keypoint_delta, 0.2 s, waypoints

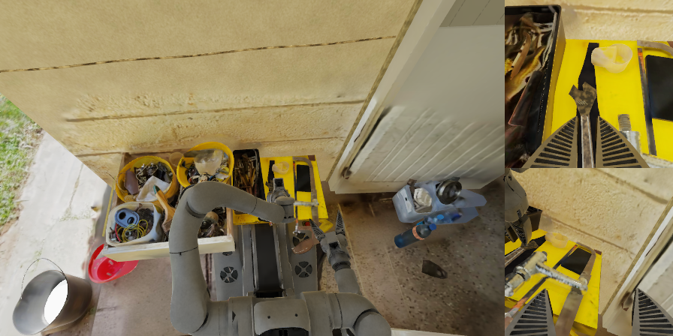R 298 1097 375, -4 38 92, 93 -33 18, 118. L 83 1142 514, -5 83 56, 100 0 8, 25. Camera 1199, -2 87 50, 100 2 0

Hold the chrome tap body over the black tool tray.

L500479500506500500497499501
